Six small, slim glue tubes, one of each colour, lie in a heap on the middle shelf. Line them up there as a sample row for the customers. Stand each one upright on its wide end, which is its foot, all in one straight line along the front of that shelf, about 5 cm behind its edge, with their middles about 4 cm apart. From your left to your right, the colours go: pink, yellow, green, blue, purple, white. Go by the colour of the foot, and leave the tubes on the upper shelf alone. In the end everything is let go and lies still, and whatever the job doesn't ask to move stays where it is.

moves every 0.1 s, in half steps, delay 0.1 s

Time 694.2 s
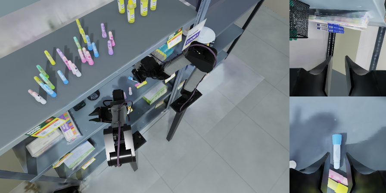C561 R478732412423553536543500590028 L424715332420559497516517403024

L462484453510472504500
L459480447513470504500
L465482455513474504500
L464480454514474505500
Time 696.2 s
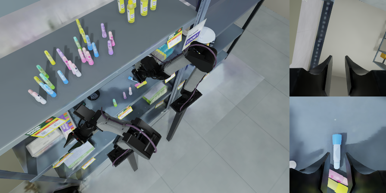C561 R478732412423553536543500590028 L406708292433556452571531437024

L474474498514496511500
L475474503514498511500
L477476506513500510500
L479478510513502510500
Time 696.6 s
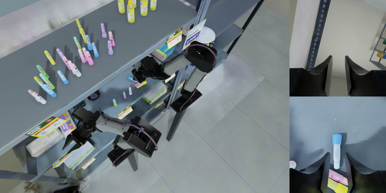C561 R478732412423553536543500590028 L406707289434556450573532440024

L479478513513502510500
L480478512513502510500
L480478512513502510500
L483482509511502508500
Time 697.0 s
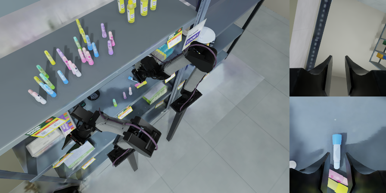C561 R478732412423553536543500590028 L405706290433556451572534440024

L489490506507502504500
L496496504
L497496503
hold
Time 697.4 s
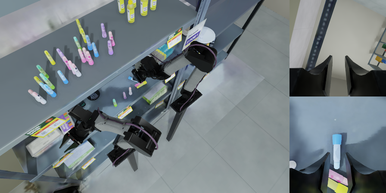C561 R478732412423553536543500590028 L403705291432556454571538441024

hold
hold
hold
R501514499500500497500
R500528497
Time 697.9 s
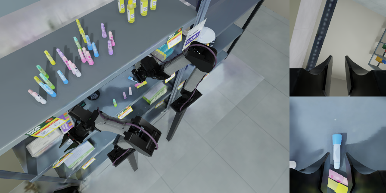C561 R478732412423553536543500590028 L403705291431556454571538441024

R499534499
R501532501
R504522501
R507516501
